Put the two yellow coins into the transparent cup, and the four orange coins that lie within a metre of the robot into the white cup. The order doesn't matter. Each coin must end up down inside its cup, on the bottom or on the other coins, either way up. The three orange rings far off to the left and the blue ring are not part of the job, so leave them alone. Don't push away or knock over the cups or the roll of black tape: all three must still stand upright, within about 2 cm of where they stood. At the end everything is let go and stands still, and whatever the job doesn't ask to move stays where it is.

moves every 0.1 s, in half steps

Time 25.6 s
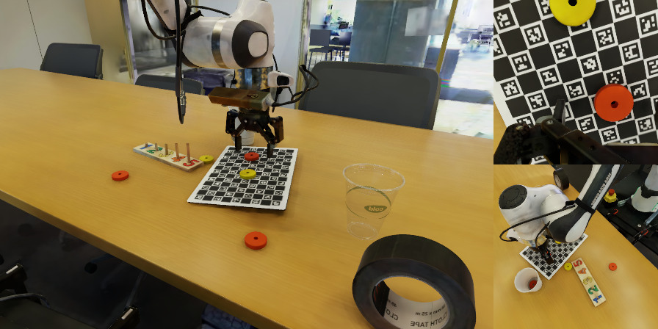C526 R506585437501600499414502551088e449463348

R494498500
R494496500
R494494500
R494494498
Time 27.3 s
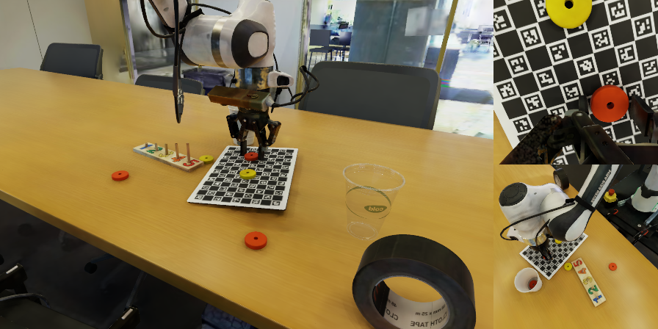C526 R505584437499600500414499550043e450462347

R500502500498500499460
R502502501498500499462
R503482499498500499463
R503464499498500499463
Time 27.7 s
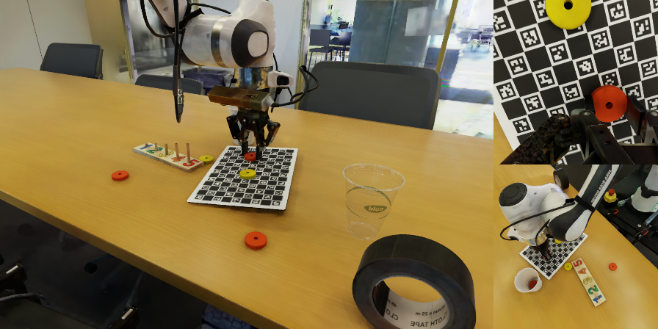C526 R505584437499600500414499550037e450461347

R502436501501500498463
R504412501
R504426499
R503450497
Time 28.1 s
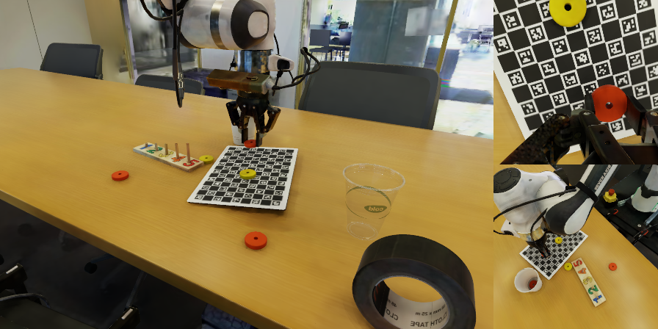C526 R505574438499600501413499550037e448458344

R504478495
R504496495
R504502495
R504502495
R506500496
R505500498
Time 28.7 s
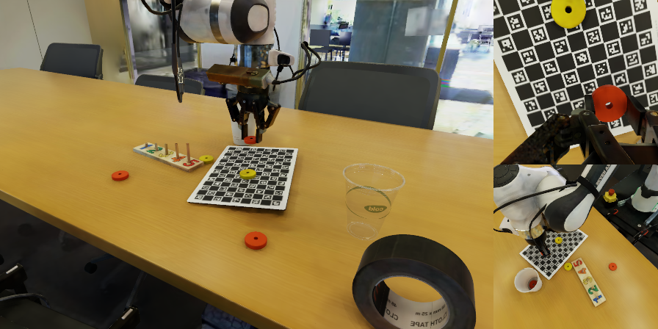C526 R504573437499600500414499550037e448457344

R505498498
hold
hold
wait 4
R499466502
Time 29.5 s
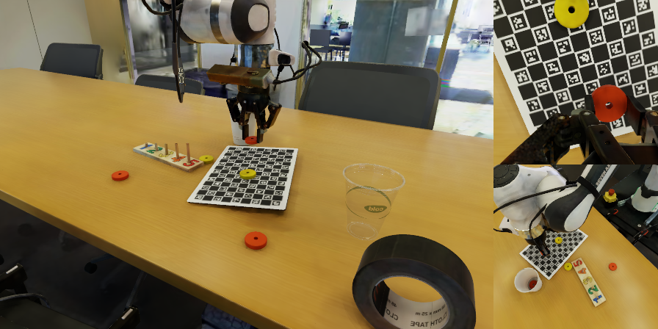C526 R505572437500600500413500550037e448456343

R499434502
R499420510
R495418515502502501490
R493428540503502499490
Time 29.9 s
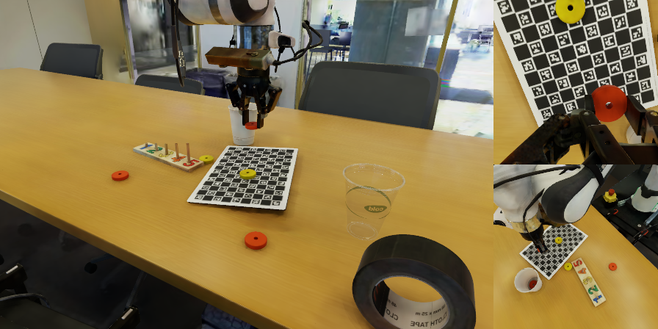C526 R505562439501600502414500550037e446454341

R489440562504502499490
R486456582504500499490
R486470597504500499490
R489484598
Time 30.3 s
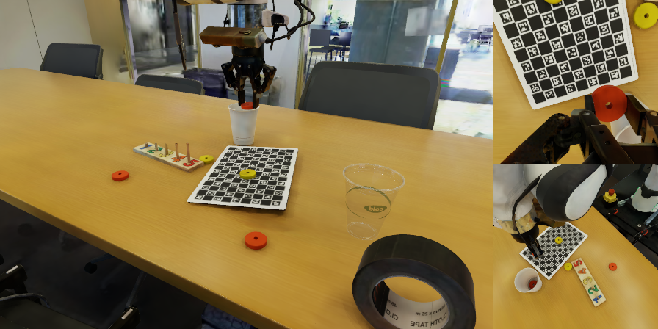C526 R502553446502600505414500551037e444453342

R494498604503500499490
R497506601
R500510593503500499490
R501514583
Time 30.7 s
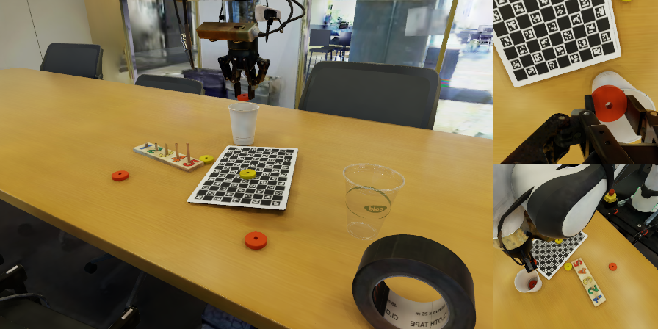C526 R500551460504600507414500550037e444461349

R503514571504500501490
R504514561
R505514553
R502514543
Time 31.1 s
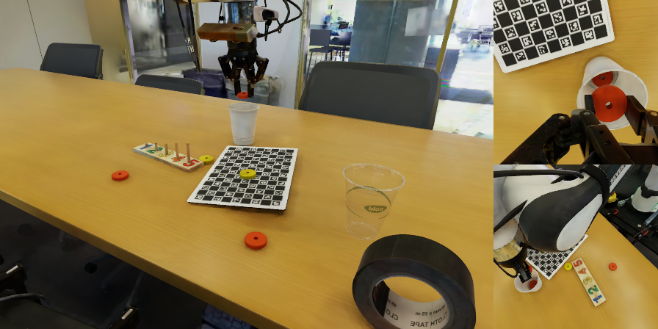C526 R500551466505600508414500550037e445467353

R501516539
R501520534501502503490
R500522532
R498524531
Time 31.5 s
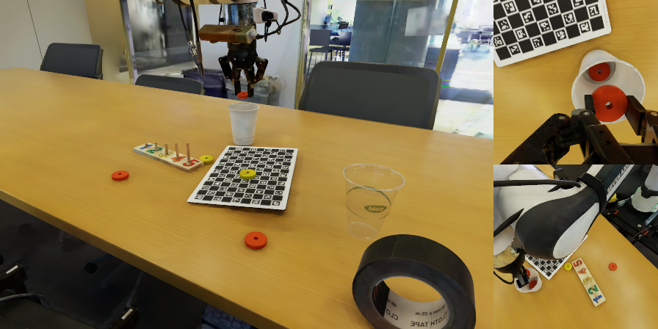C526 R500552469505600508414500551037e446471355

R499522527
R501518522
R500516517
R502512513
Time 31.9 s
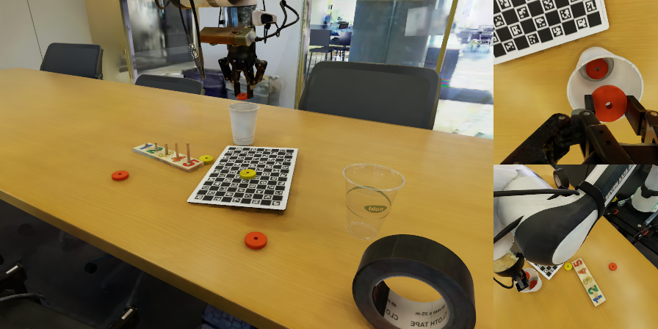C526 R499553471505599508414500551037e446474357

R501512511
R501510511
R502510511
R503504510
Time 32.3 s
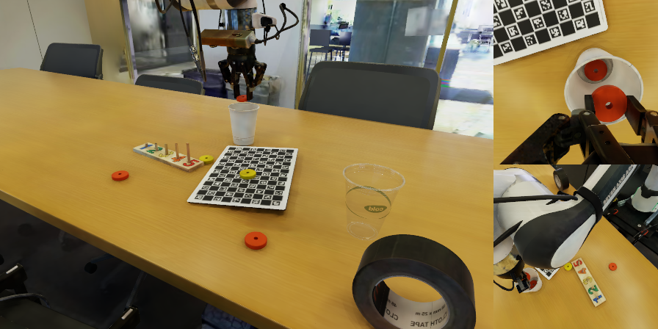C526 R499555472504600508414500551037e446476357

R504498508
R503494503
R502494501
R498496499
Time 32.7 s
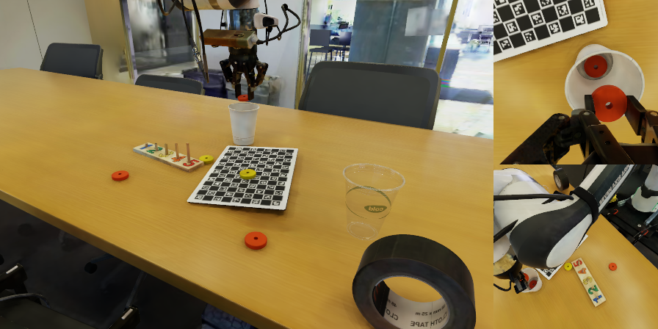C526 R500555473504600509414499551037e447477358

hold
R497500497
hold
hold
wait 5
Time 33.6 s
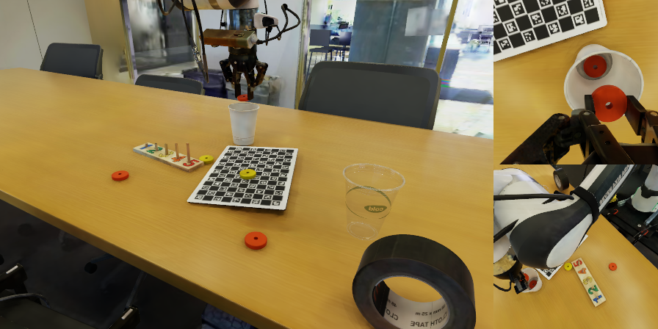C526 R500555473504600508414499551037e447477358

hold
hold
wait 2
R501520498
R501538498
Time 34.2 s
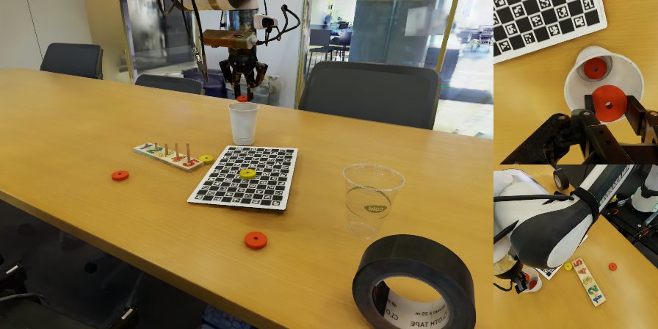C526 R500555472504600508414499551037e447477358

R502548501
R501550503
R504546508
R505540510
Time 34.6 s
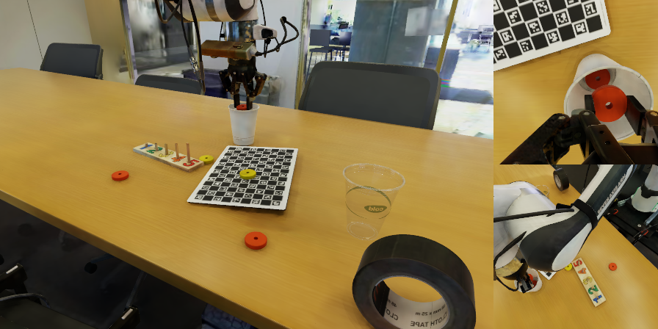C526 R499562471503600507414499551037e447477358

R504536512
R506532513
R506530513
R506530513
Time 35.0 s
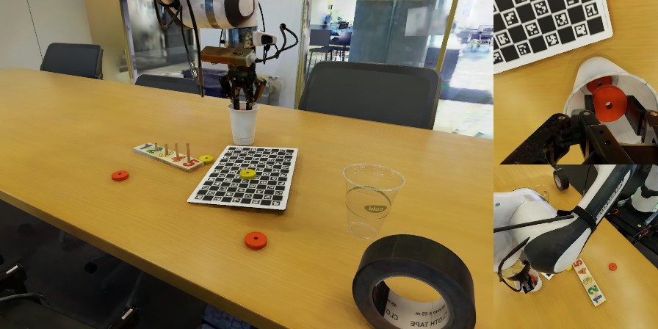C526 R499565471503600507414499551037e447478358

R506530515
R506528515
R507524515
R507518515
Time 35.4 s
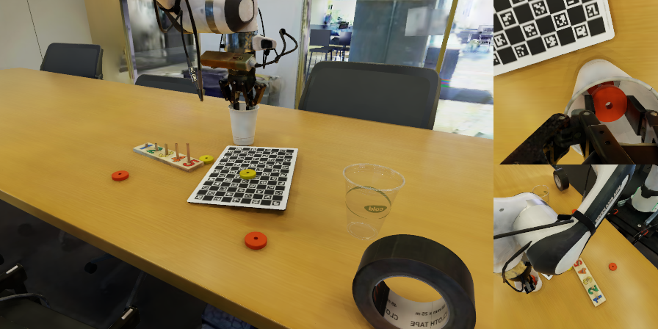C526 R499567471503600507414499551037e447478358

R507514515
R507510515
R507510515
R506510513
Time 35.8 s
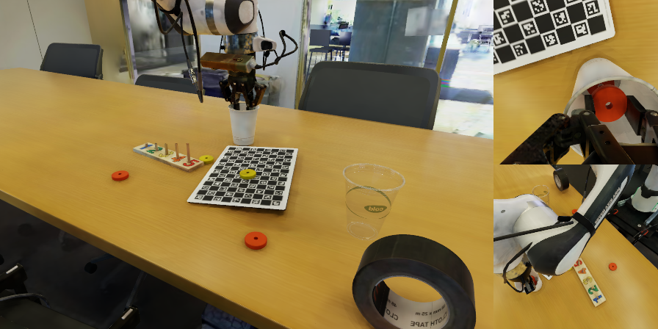C526 R499568471504600508414499551037e447479358

R505508510
R504504508
R504500508
R502496505
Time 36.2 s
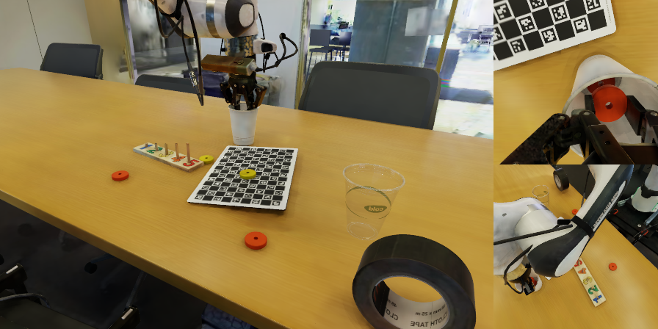C526 R500569472504600509414499551037e448480359

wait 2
R499500496
R498500495
R498500495
R498500495
R498500495
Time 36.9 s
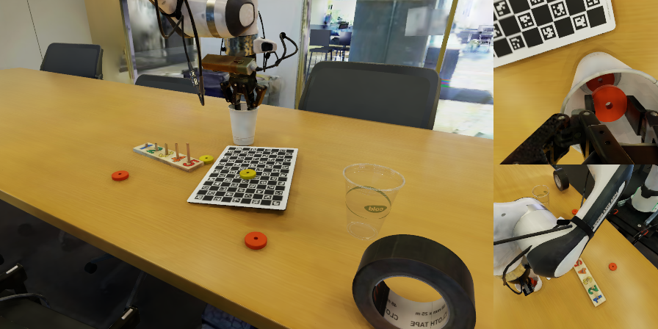C526 R500569473504600509414499551037e448481359

R499500496
hold
hold
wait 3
R498496499500498500514
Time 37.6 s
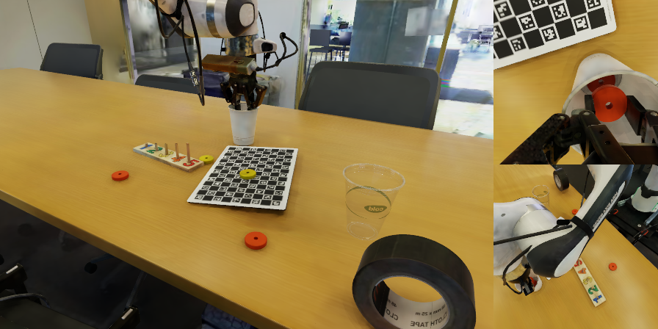C526 R500569473504600508414499551037e448481359

R498492499502498501507
R499468497502498501507
R501442498
R499408497
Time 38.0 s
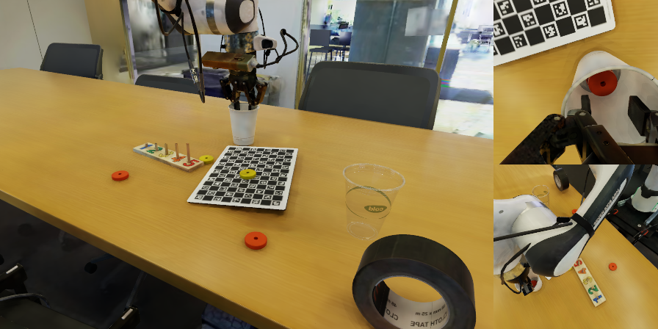C526 R500566473504600509414499550043e447480359

R498384495
R498408495
R498442495
R497478497
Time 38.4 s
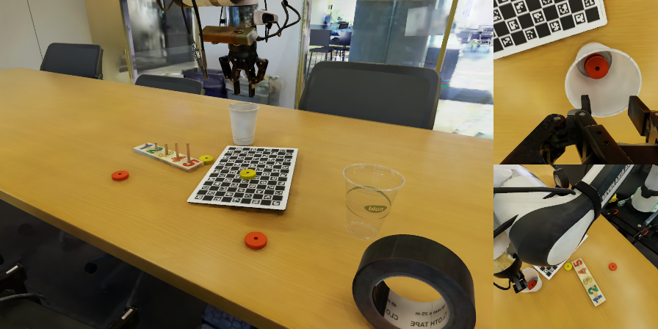C526 R500553473504599509414499550043e447476357

R499500497
R499506497
R498506499
R500504500
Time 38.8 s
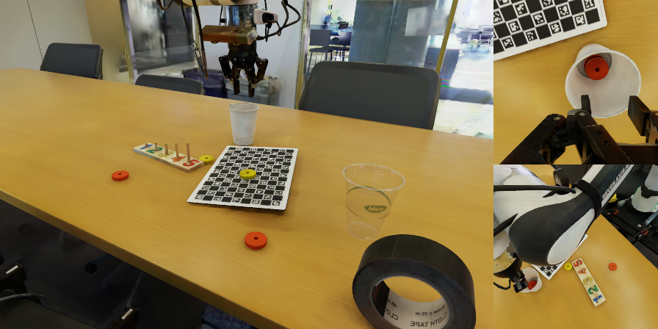C526 R500553472504600509414499550043e447475357

hold
hold
hold
hold
R491492495500502500540
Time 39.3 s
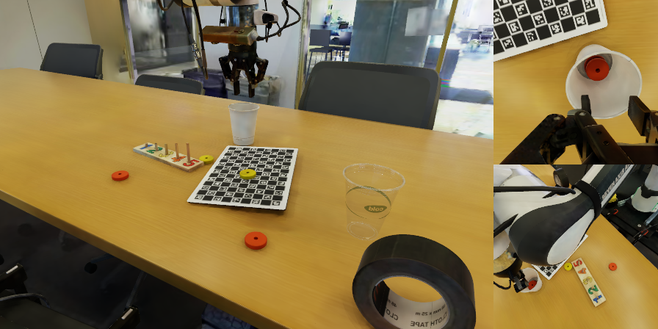C526 R500553472504600509414499550044e447475357

R481484487500502500540
R458486469499502502540
R436488452499502502533
R426488445497502501524
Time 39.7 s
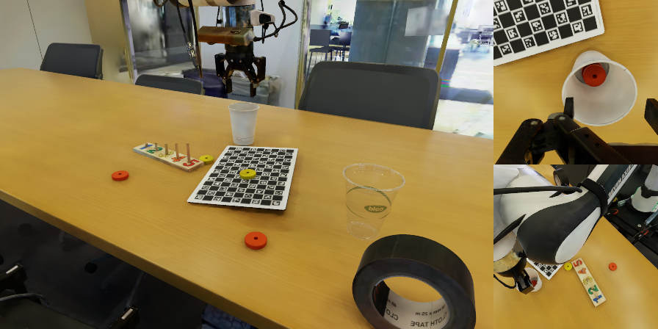C526 R496553470504600508413499549077e445471355

R415494433497502501515
R410498424497504501507
R411504421
R410508416497506501500
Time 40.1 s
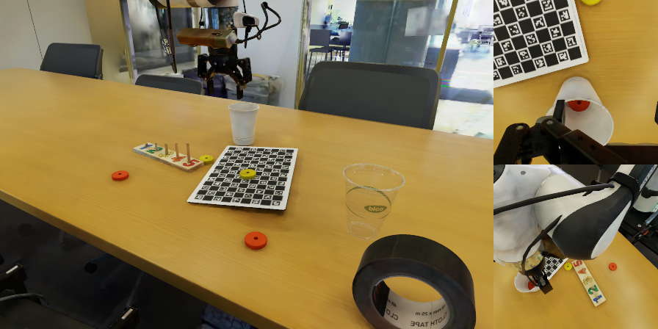C526 R486555463502600507412499548088e440460350

R409510414498506499500
R412510417498506499500
R412510417498506499500
R412508417498506499500
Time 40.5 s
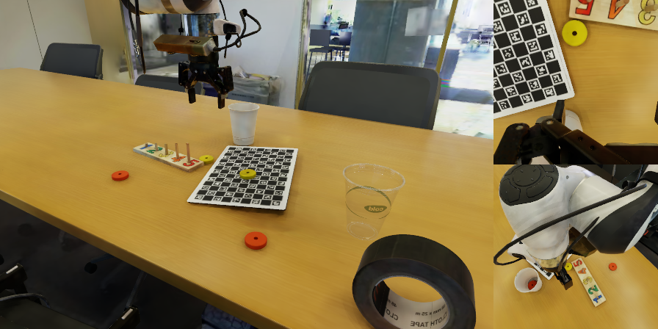C526 R474558453501600505413499549088e435451344

R416508420
R417508421
R417508421
R419506423499504496500
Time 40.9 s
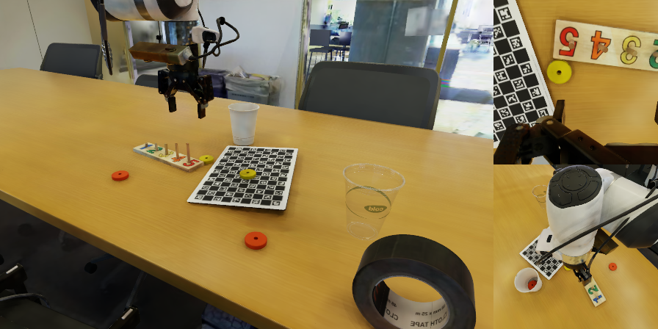C526 R462562444500600504413498549088e431445338

R419508423
R421508424499504497500
R422508426
R424510427499506497500
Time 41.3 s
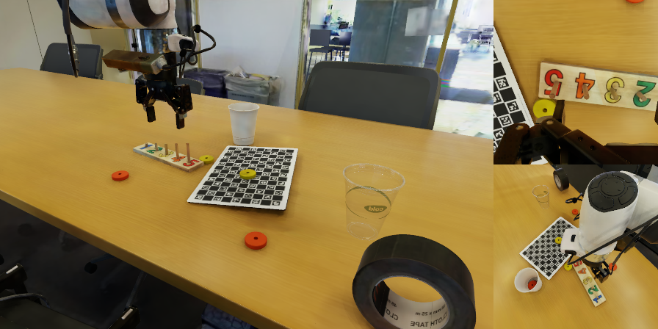C526 R451566435499600502413498549088e427441333

R424512427499506496500
R425514430501504496500
R427520430
R429524431501504496500
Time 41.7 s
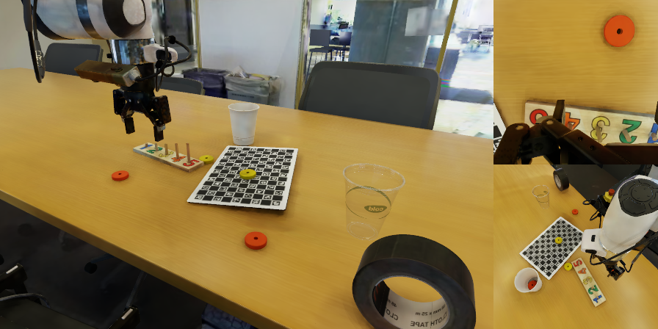C526 R440570426499600500413499549088e424438329

R437524438501504496500
R443530444501504496500
R451532453
R464524464501504496500
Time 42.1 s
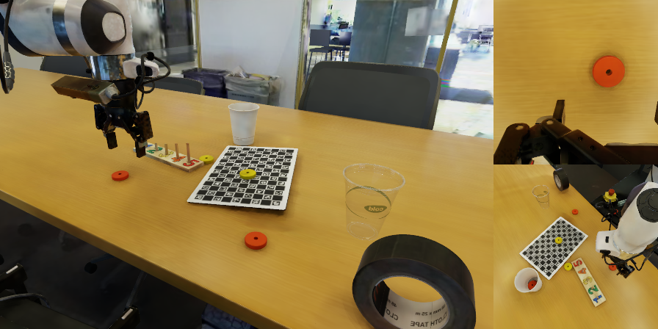C526 R431577419499600499413499549088e423437328

R473524474501504496500
R481522483501504496500
R485524488503504497500
R489520494503504497500
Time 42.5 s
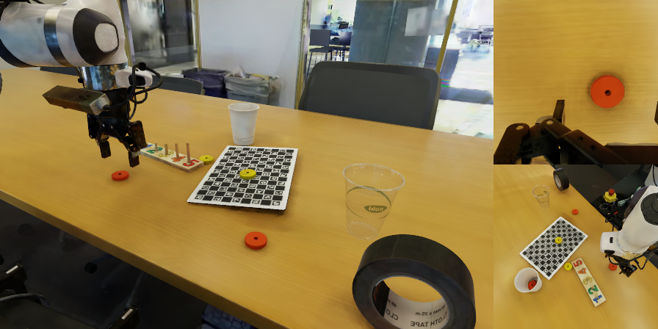C526 R429580416499600499413499549088e422437328

R490520499503504497500
R493518502503504497500
R492518504503504497500
R494520504
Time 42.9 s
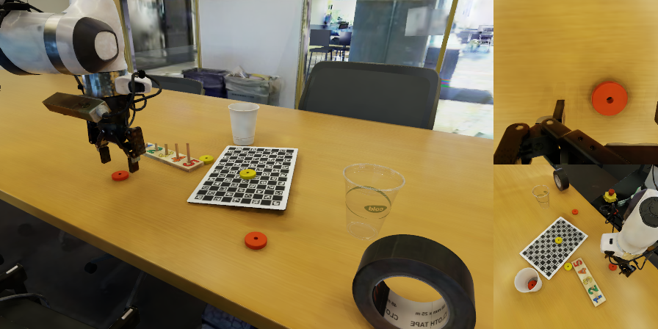C526 R429583415499600499413499549088e422438329

R494520504
R494520504
R494514504
R494508504
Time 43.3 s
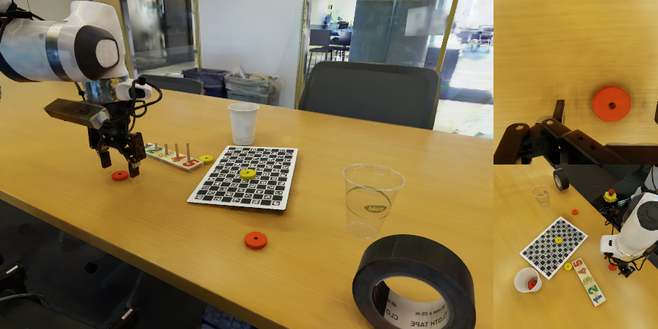C526 R428586415499600499413499549088e422439331

R494502504
R495500507
R494498504
R495500502
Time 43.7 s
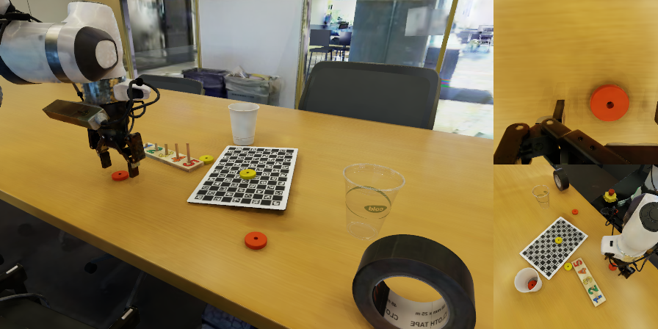C526 R428587415500600500413500550088e422439332

hold
hold
hold
hold
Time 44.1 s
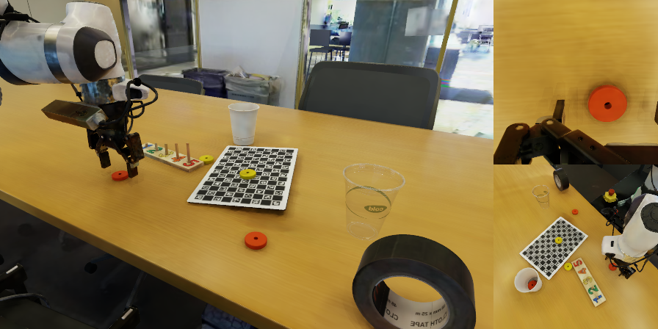C526 R428587415500600500414500551088e422439332

R503500499500500500460
R503500499500500500460
R502500501500500500460
R502500501500500500460
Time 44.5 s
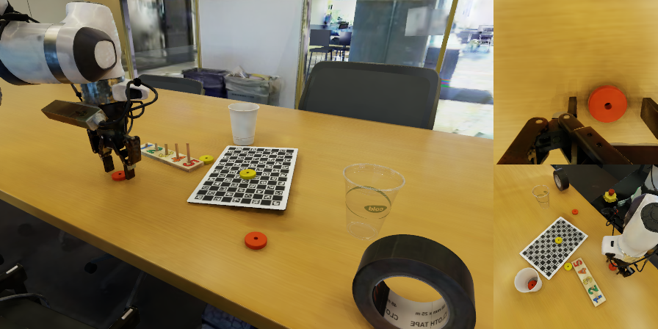C526 R428587415500600500414500551062e422439332

R502500501500500500460
R502500501500500500460
R502500501500500500460
R502500501500500500461
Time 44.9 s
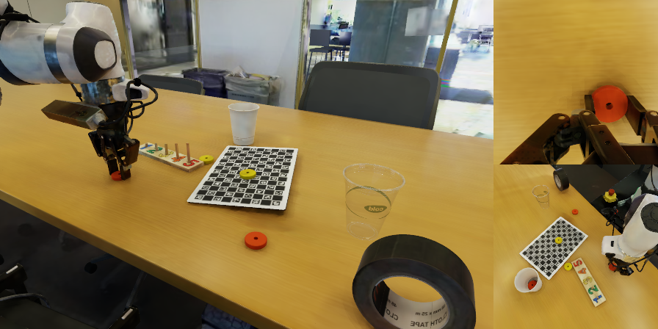C526 R428587415500600500414500551037e422439332

R502480501500500500463
R502462501500500500463
R502434501498500499463
R501408498
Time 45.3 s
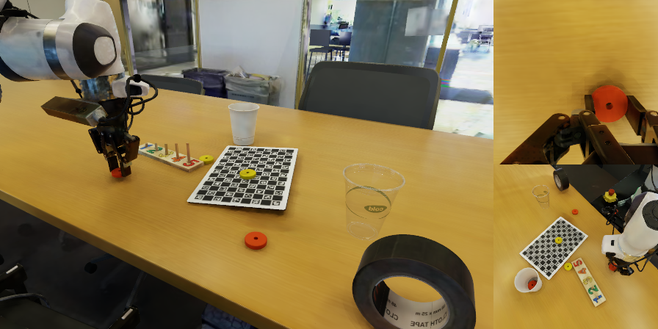C526 R428585416500600501414500551037e422439331

R500420494
R498440493
R495466490
R494484487
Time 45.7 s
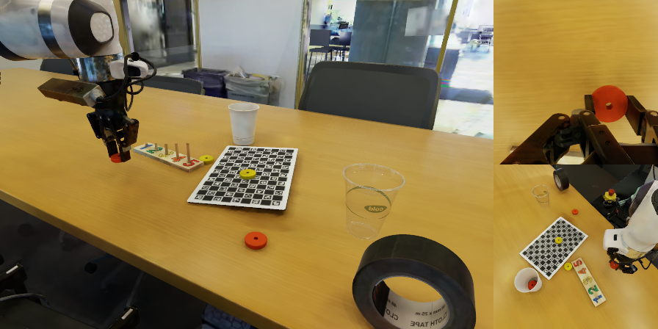C526 R429576417501600501414500551037e421435325

R494490487
R494492487
R494490492
R496490494
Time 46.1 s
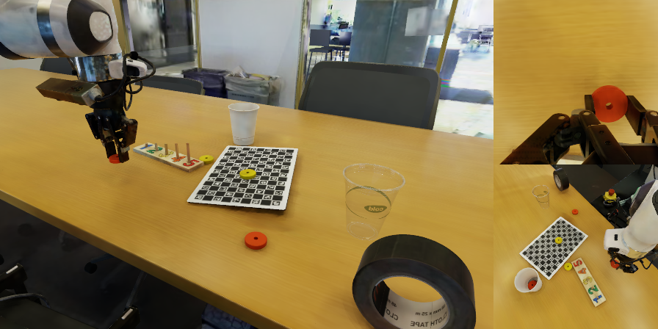C526 R428576416501600500414501550037e421435325

R497492497
R499494497
hold
hold
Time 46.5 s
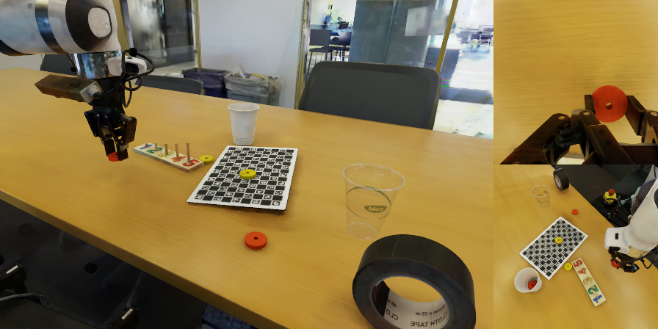C526 R428574415501600499414501551037e421435324

hold
hold
hold
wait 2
R507488509
